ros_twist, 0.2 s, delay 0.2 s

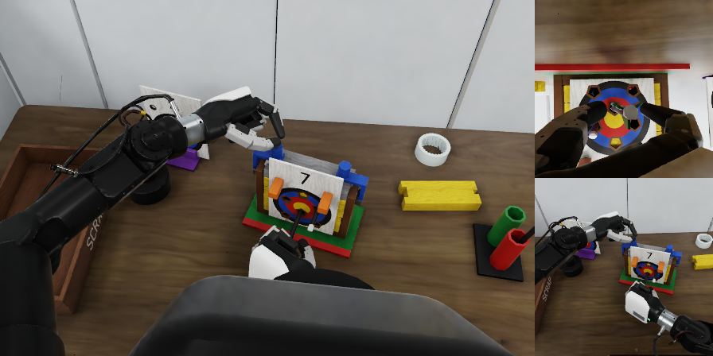R 437 2 59, 90 -14 -41, 17 98 4, 35, tips -5 114 184, -5 168 179, -14 122 115, -33 124 111, -52 128 109. L 558 19 195, -30 -88 -36, 94 -33 2, 5, tips 9 132 174, 7 155 172, 17 123 114, 36 124 110, 55 128 108. Camera -3 21 815, 61 2 -79, 4 -100 0

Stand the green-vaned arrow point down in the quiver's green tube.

right_twist: {linear: {x: -0.001, y: 0.001, z: 0.000}, angular: {x: -0.01, y: -0.01, z: -0.03}}
right_gripper: {position: 0.042}
right_thumb: {thumb_x: 0.000, thumb_y: 0.000, thumb_z: 0.000}
right_index: {index_x: 0.000, index_y: 0.000, index_z: 0.000}
right_middle: {middle_x: 0.000, middle_y: 0.000, middle_z: 0.000}
right_ring: {ring_x: 0.000, ring_y: 0.000, ring_z: 0.000}
right_little: {little_x: 0.000, little_y: 0.000, little_z: 0.000}
left_twist: {linear: {x: 0.000, y: 0.000, z: 0.000}, angular: {x: 0.00, y: 0.00, z: 0.00}}
left_gripper: {position: 0.003}
left_thumb: {thumb_x: 0.000, thumb_y: 0.000, thumb_z: 0.000}
left_index: {index_x: 0.000, index_y: 0.000, index_z: 0.000}
left_middle: {middle_x: 0.000, middle_y: 0.000, middle_z: 0.000}
left_ring: {ring_x: 0.000, ring_y: 0.000, ring_z: 0.000}
left_little: {little_x: 0.000, little_y: 0.000, little_z: 0.000}
